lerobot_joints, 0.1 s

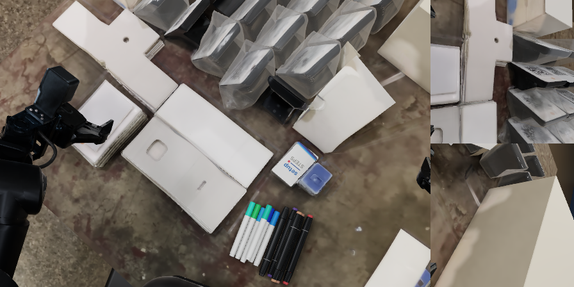R joints 11 -9 -15 -116 8 47 36, 457 -334 200, 78 20 -59, 25 -97 0, 107. L joints 29 13 16 -127 -12 53 -42, 332 340 156, 62 -21 -76, -33 -94 -1, 107. Camera 189 33 1093, 16 6 -99, 34 -94 0
{"right_j1.pos": 10.9, "right_j2.pos": -9.5, "right_j3.pos": -15.3, "right_j4.pos": -115.6, "right_j5.pos": 8.4, "right_j6.pos": 46.8, "right_j7.pos": 35.6, "right_grip.pos": 100, "left_j1.pos": 28.7, "left_j2.pos": 13.2, "left_j3.pos": 16.5, "left_j4.pos": -127.0, "left_j5.pos": -11.7, "left_j6.pos": 52.5, "left_j7.pos": -41.8, "left_grip.pos": 100}

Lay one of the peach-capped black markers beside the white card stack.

{"right_j1.pos": 10.9, "right_j2.pos": -9.5, "right_j3.pos": -15.3, "right_j4.pos": -115.6, "right_j5.pos": 8.4, "right_j6.pos": 46.8, "right_j7.pos": 35.6, "right_grip.pos": 100, "left_j1.pos": 28.3, "left_j2.pos": 12.0, "left_j3.pos": 10.5, "left_j4.pos": -129.3, "left_j5.pos": -14.9, "left_j6.pos": 58.8, "left_j7.pos": -38.9, "left_grip.pos": 63}
